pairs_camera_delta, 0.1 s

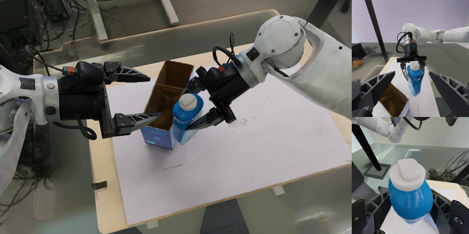R 26 -2 575, -74 57 37, -41 -81 42, 55. L -54 -38 473, 89 -5 44, 26 87 -43, 80. Camera 807, 0 -44 -90

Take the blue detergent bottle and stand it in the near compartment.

R: position x=-6 y=-8 z=-9 rotation rx=+0.5 ry=-0.7 rz=+0.3 grip=-41 | L: position x=+8 y=+0 z=+0 rotation rx=+0.2 ry=+0.3 rz=+0.7
